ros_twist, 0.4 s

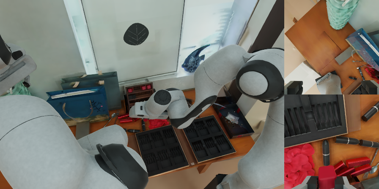R 301 141 110, 25 25 -94, -15 96 22, 19. L 102 562 507, 0 0 -100, 91 -41 0, 78. Camera -259 118 965, 65 5 -76, 8 -100 0

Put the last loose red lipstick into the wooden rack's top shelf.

right_twist: {linear: {x: 0.063, y: 0.033, z: 0.107}, angular: {x: -0.12, y: 0.45, z: 0.12}}
right_gripper: {position: 0.014}
left_twist: {linear: {x: 0.000, y: 0.000, z: 0.000}, angular: {x: 0.00, y: 0.00, z: 0.00}}
left_gripper: {position: 0.078}
